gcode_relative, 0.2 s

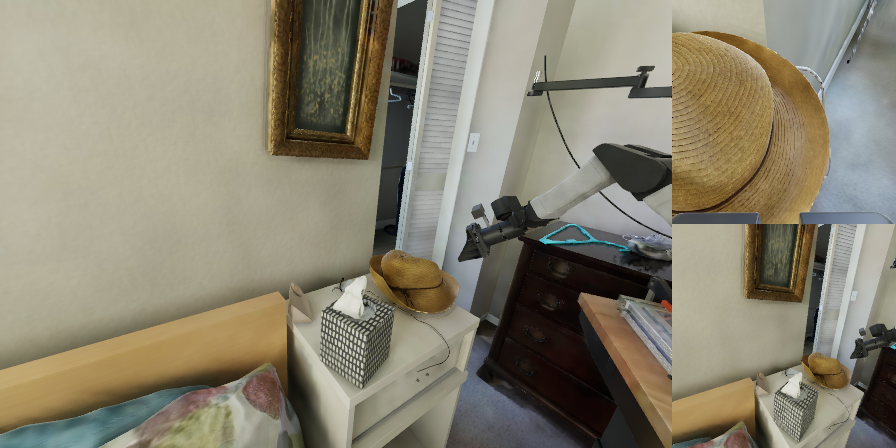R 421 -376 100, 82 -4 -57, -6 -100 -2, 0. Camera 441 535 482, 42 -85 -33, -89 -46 5

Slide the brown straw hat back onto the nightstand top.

G91 G1 X12.5 Y-0.3 Z-4.6 A0.1 B0.1 C0.1 S0.0
